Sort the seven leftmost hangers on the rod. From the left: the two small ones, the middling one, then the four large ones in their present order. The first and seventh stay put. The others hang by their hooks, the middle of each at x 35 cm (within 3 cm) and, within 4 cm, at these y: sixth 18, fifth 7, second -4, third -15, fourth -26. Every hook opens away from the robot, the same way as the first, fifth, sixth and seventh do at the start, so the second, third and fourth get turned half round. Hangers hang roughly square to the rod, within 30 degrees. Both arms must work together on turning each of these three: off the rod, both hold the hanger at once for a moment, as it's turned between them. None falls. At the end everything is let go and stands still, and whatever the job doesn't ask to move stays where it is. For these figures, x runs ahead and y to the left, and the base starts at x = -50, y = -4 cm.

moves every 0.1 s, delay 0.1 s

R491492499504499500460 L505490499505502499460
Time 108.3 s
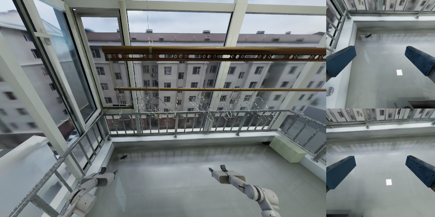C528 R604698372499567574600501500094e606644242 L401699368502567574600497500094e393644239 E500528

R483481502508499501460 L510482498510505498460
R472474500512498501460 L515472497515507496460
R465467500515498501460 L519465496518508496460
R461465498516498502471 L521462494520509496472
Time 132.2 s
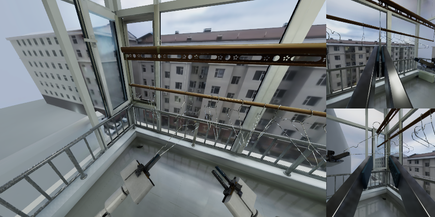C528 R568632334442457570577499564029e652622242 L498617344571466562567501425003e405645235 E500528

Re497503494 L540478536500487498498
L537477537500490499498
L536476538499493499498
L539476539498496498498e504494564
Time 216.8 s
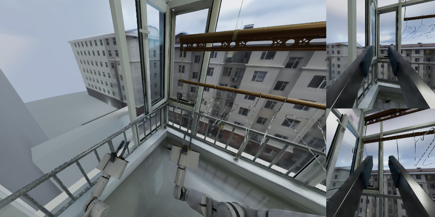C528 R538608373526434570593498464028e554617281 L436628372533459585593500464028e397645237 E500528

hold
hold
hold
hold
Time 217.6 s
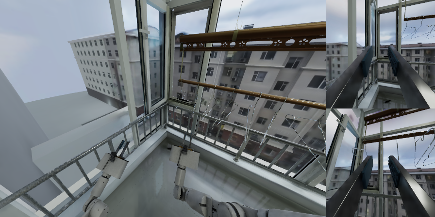C528 R538608373526434570593498464028e554617281 L436628372533459585593500464028e397645237 E500528

hold
hold
hold
hold
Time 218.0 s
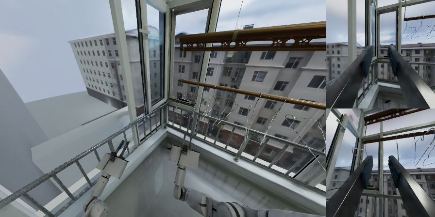C528 R538608373526434570593498464028e554617281 L436628372533459585593500464028e397645237 E500528

hold
hold
hold
hold
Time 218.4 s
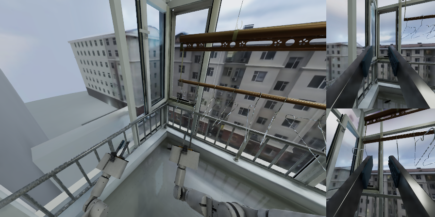C528 R538608373526434570593498464028e554617281 L436628372533459585593500464028e397645237 E500528

done
